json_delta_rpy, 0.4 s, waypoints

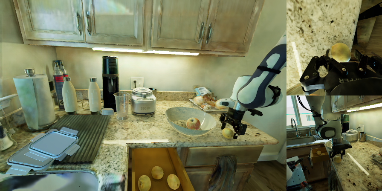R 419 -41 27, 1 1 -100, -97 25 0, 78. Camera 89 679 439, 86 -39 -32, -40 -92 5

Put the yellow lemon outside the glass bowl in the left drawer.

{"arm": {"position": {"x": 4.1, "y": 0.3, "z": -5.7}, "rotation": {"roll": -0.2, "pitch": 0.4, "yaw": -0.2}}}
